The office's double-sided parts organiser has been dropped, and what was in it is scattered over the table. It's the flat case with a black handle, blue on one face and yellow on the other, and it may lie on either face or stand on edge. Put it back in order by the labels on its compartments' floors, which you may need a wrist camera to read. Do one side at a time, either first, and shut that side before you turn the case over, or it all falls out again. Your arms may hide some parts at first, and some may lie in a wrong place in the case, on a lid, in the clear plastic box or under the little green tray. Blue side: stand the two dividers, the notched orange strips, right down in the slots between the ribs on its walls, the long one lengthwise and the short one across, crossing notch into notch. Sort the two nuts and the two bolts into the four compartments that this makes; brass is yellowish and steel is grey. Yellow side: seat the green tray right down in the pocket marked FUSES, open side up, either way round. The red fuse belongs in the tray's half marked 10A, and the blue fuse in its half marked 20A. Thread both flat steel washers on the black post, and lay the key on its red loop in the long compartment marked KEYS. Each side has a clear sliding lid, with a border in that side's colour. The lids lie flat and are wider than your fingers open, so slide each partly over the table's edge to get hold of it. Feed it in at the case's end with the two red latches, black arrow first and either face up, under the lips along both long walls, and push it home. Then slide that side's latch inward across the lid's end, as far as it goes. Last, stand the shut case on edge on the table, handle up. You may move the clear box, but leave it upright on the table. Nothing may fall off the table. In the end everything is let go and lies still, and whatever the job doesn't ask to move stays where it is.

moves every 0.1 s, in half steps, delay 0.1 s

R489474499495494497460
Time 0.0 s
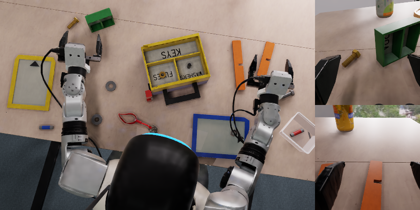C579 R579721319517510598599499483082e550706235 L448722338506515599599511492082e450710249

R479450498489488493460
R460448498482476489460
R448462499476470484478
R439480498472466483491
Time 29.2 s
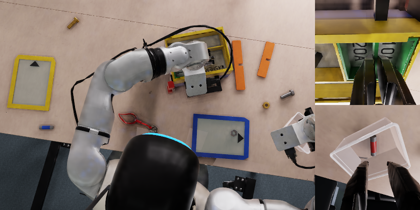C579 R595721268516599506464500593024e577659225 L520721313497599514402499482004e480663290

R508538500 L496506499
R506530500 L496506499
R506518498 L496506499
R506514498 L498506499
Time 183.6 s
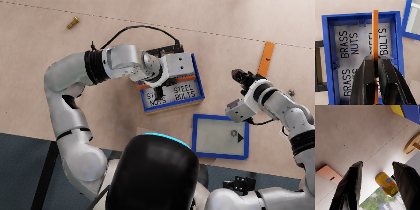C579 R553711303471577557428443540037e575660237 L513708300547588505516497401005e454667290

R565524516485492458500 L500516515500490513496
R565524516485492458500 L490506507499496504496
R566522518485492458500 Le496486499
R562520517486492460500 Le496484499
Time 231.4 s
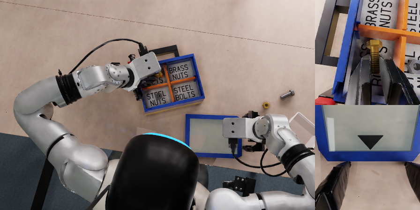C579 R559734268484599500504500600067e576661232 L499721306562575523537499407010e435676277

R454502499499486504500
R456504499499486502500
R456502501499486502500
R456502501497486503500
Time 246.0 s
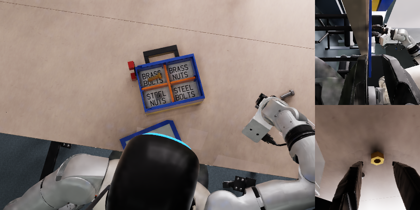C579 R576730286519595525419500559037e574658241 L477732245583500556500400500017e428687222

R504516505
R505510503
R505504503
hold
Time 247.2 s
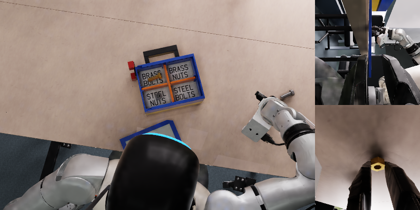C579 R577733287519595525419500559016e573659242 L477732245583500556500400500017e428687222

R500500500500500500485
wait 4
R490474503500496500490
R481446508500494500490
R459440517501484502490
R436450524499476504490
R425462529499472504490
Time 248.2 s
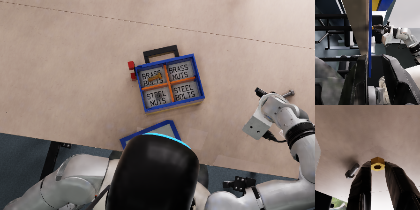C579 R574725289519594527416501555016e573655242 L477732245583500556500400500017e428687222

R419464531499468504490
R419464531499468504490
R419464531499468504490
R419466529501468504490
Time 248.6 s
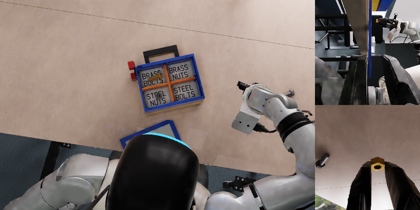C579 R561720294512595529408500538016e571653246 L477732245583500556500400500017e428687222

R419466529503470503490
R419466529503470503490
R417468529503468503490
R419468529502468501490
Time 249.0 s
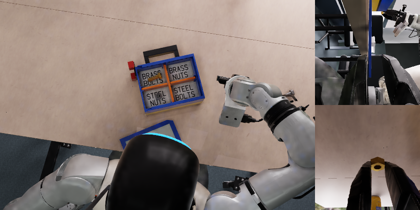C579 R548716298506595530402499520016e566651251 L477732245583500556500400500017e428687222

R422468532502470501490
R420470533502470501490e463500536
R420472533503470503490e461502537
R419472535503470503490
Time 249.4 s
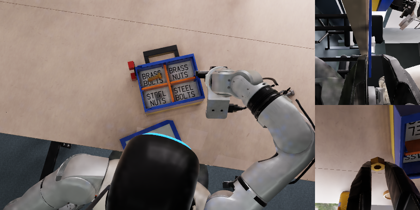C579 R534712303500595531400499500016e560650258 L477732245583500556500400500017e428687222

R422476534502472499490
R423474536504472499490
R425474535504472501490
R451478525502482501490
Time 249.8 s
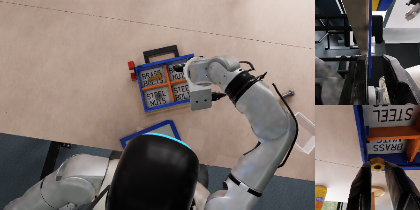C579 R520710308494595530402500482016e551651265 L477732245583500556500400500017e428687222

R480506517502492501490
R498526509
R497538505
R497524505
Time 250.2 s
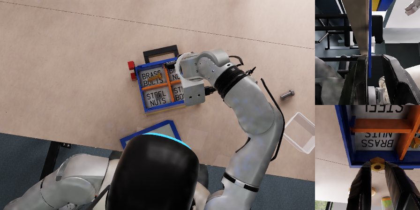C579 R517713310492595530403499477016e546653267 L477732245583500556500400500017e428687222

R495520504
R497518503
R497520503
R499516502
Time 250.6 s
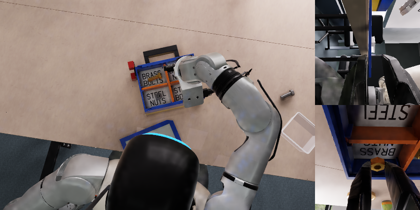C579 R516718310492595530403499477016e546656268 L477732245583500556500400500017e428687222

R497514503
R499512502
R497514503
R499512504
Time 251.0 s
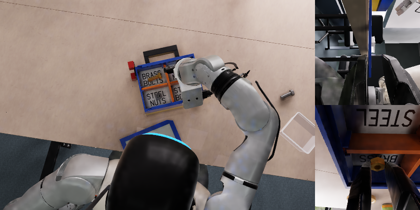C579 R516721310492595530403499477016e546658268 L477732245583500556500400500017e428687222

R497506503
R499498504
R499496502
R499496502
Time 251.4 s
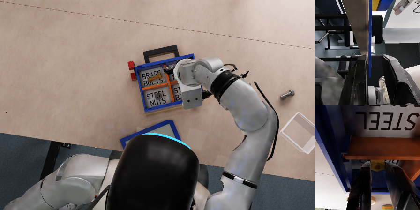C579 R516722310492595530403499477017e546659268 L477732245583500556500400500017e428687222

R499496502
R499496502
R499496502
R499496502
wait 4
R498498501502500499514
R498500501500500500508
R498500501500500500506
hold
hold
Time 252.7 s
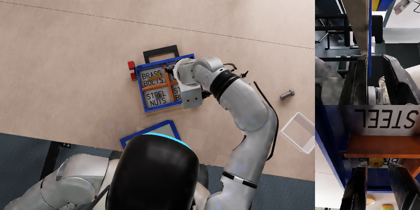C579 R516722310492595531403499477024e546658268 L477732245583500556500400500017e428687222

hold
R502472499
R504444499500502500500
R522438491496512501500
R538450482492522502500
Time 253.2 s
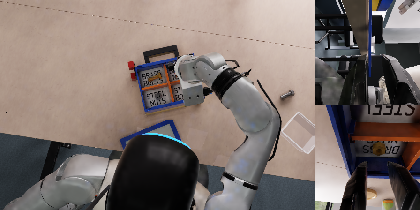C579 R517716311494594532403501478024e547655267 L477732245583500556500400500017e428687222

R560472476490532501500
R565484474487536500500
R572496474489538499500
R573500474489538499500
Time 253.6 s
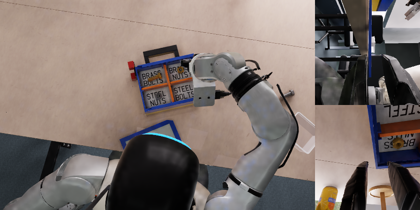C579 R528710308500596529400501496024e553651263 L477732245583500556500400500017e428687222

R576504475492540500500
R575508473492538500500
R575512473494540500500
R575516473496538499500
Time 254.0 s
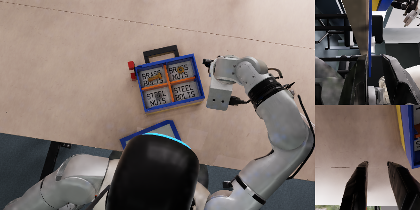C579 R541709305507597525402502519024e559650259 L477732245583500556500400500017e428687222

R575520473496540501500
R577520472498540501500e536520466
R575522473498540501500e534520467
R572518476500538500500
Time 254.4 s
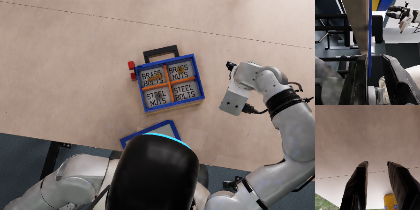C579 R555712301513597522409502542024e565651253 L477732245583500556500400500017e428687222

R572514482504538499500
R577516479504540499500
R582520479503542497500
R582522479501544498500
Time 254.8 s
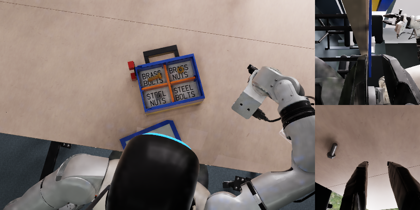C579 R568713298518596521421502562024e569653248 L477732245583500556500400500017e428687222

R576522481501542498500
R568520482501538498500
R554518484502530499500
R534514488502520499500
